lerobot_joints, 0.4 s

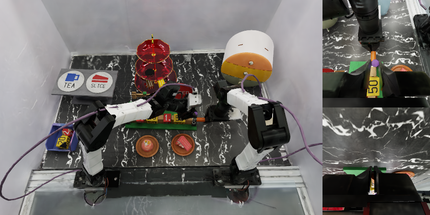R joints 11 94 55 -50 -5 103, 267 -208 31, 0 9 -100, -100 4 0, 5. L joints -49 107 70 5 36 22, 251 -136 127, -1 -91 -42, -100 4 -5, 17. Camera -189 3 940, 51 1 -86, -1 -100 -2
{"right_j1.pos": 10.9, "right_j2.pos": 94.2, "right_j3.pos": 55.3, "right_j4.pos": -50.1, "right_j5.pos": -5.2, "right_j6.pos": 102.6, "right_grip.pos": 6, "left_j1.pos": -49.4, "left_j2.pos": 106.6, "left_j3.pos": 70.3, "left_j4.pos": 5.4, "left_j5.pos": 36.3, "left_j6.pos": 22.5, "left_grip.pos": 18}

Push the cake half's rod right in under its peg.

{"right_j1.pos": 13.2, "right_j2.pos": 90.8, "right_j3.pos": 54.8, "right_j4.pos": -50.5, "right_j5.pos": -5.8, "right_j6.pos": 105.1, "right_grip.pos": 4, "left_j1.pos": -49.4, "left_j2.pos": 106.6, "left_j3.pos": 70.3, "left_j4.pos": 5.4, "left_j5.pos": 36.3, "left_j6.pos": 22.5, "left_grip.pos": 1}
